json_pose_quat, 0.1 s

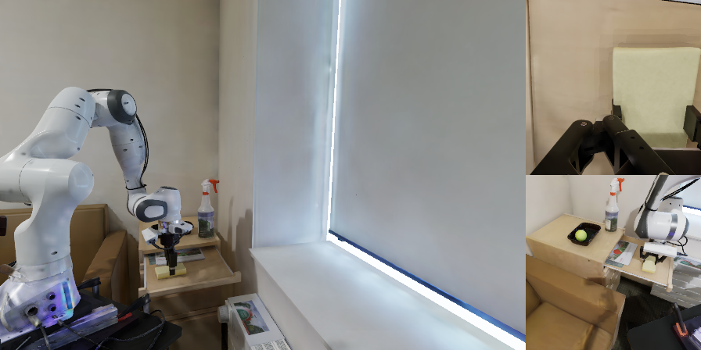R 472 47 -17, -1 0 -100, 57 82 -1, 58. Camera -373 -820 533, 88 46 -13, 47 -88 2
{"arm": {"position": [0.472, 0.047, -0.017], "rotation": [0.003, -0.296, -0.955, 0.003], "gripper": 0.058}}

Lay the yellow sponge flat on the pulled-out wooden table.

{"arm": {"position": [0.476, 0.049, -0.019], "rotation": [0.001, -0.296, -0.955, 0.000], "gripper": 0.018}}
